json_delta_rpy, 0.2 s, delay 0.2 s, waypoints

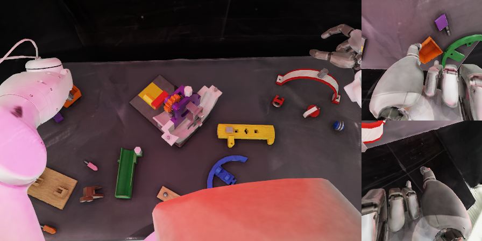R 620 -329 215, 52 50 -69, -75 66 -9, 52, tips -53 -64 201, -50 -126 201, -25 -78 96, -5 -81 91, 14 -87 81. L 574 454 63, -16 14 -98, 70 72 -1, 65, tips -54 59 199, -55 136 199, -26 76 99, -5 79 94, 13 84 84. Camera 175 75 803, 37 -1 -93, -3 -100 0

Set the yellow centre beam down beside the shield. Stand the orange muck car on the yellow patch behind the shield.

{"right": {"position": {"x": 0.0, "y": 0.3, "z": 0.5}, "rotation": {"roll": -0.1, "pitch": 0.3, "yaw": 0.3}, "grip": 0.58, "thumb": {"thumb_x": 0.0, "thumb_y": -0.1, "thumb_z": 0.0}, "index": {"index_x": 0.0, "index_y": 0.1, "index_z": 0.0}}, "left": {"position": {"x": 1.2, "y": -2.2, "z": -15.7}, "grip": 0.67}}
